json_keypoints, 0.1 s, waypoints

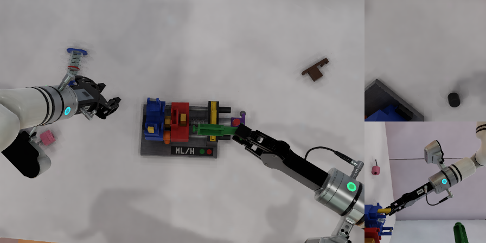R 318 -77 225, 50 87 0, 1 0 100, 25. L 419 164 78, 38 -33 -86, 65 76 -1, 34. Camera 158 9 917, 25 1 -97, 4 -100 0
{"right": {"points": [257.9, -180.8, 225.0, 317.8, -76.9, 202.3, 318.3, -77.0, 246.9]}, "left": {"points": [373.4, 204.2, 181.3, 436.3, 184.9, 77.4, 400.8, 143.9, 77.7]}}

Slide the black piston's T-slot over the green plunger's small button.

{"right": {"points": [258.4, -180.7, 225.4, 318.1, -76.8, 207.5, 318.6, -76.7, 240.8]}, "left": {"points": [371.2, 204.7, 159.8, 434.5, 185.7, 56.0, 398.5, 144.0, 56.3]}}
